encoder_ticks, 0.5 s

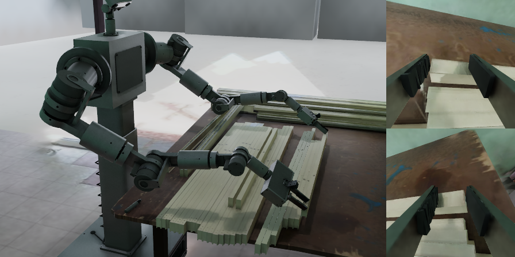R joints 147 -85 -78 -39 -9 43 12, 851 -242 114, 79 14 -60, -3 -96 -26, 34. L joints 35 70 -94 -44 -13 45 2, 869 584 113, 83 -12 -55, -2 -98 18, 49. Camera 942 -1676 909, -32 88 -34, 94 34 0
3725,1080,1163,1608,1941,2540,2185,34,2443,2840,973,1550,1902,2563,2072,49

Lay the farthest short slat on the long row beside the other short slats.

3558,1042,1145,1294,1960,2688,2168,32,2644,2853,938,1220,1925,2695,2006,48
